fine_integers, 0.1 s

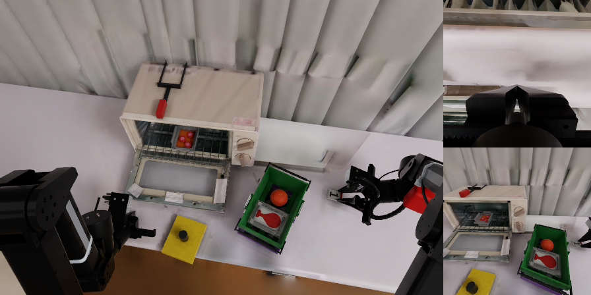R 417 -289 24, 13 67 -73, -97 22 3, 29. L 284 273 22, 74 -1 -67, 0 100 -1, 0. Camera 47 -2 793, 53 8 -84, 14 -99 0
41659,-28869,2402,-15495,19630,6416,2884,28360,27310,2201,-50,23032,-145,0

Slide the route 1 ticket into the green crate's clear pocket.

40783,-27712,5077,-13404,21068,7405,2324,28361,27308,2199,-27,23026,-125,0
